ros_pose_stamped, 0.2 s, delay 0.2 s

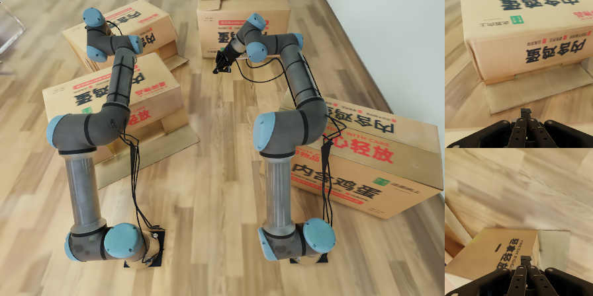R 762 11 342, 7 59 -81, -90 -31 -30, 0. L 912 541 352, 48 16 -86, 45 -89 8, 0. Camera -182 -19 1060, 56 1 -83, -2 -100 -2
right_pose: {position: {x: 0.7617, y: 0.0109, z: 0.3423}, orientation: {x: -0.798, y: 0.517, z: 0.138, w: 0.278}}
right_gripper: {position: 0.0003}
left_pose: {position: {x: 0.9119, y: 0.5409, z: 0.3524}, orientation: {x: -0.936, y: -0.233, z: -0.262, w: 0.022}}
left_gripper: {position: 0.0000}

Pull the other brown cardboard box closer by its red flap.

right_gripper: {position: 0.0000}
left_pose: {position: {x: 0.9175, y: 0.5439, z: 0.3422}, orientation: {x: -0.936, y: -0.234, z: -0.261, w: 0.022}}
left_gripper: {position: 0.0001}
